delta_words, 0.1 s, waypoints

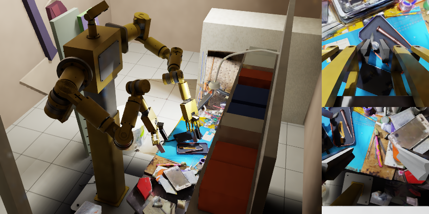R 22 1162 1341, 43 90 -7, -17 0 -98, 87. L 204 1233 1489, 27 92 -29, -73 0 -69, 19. Camera 1290, 0 56 83, 100 0 0

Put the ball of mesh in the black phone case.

R right 0 tipaway 0 open 1 L left 16 down 20 near 22 tipnear 1 cw 7 tipright 1 close 7
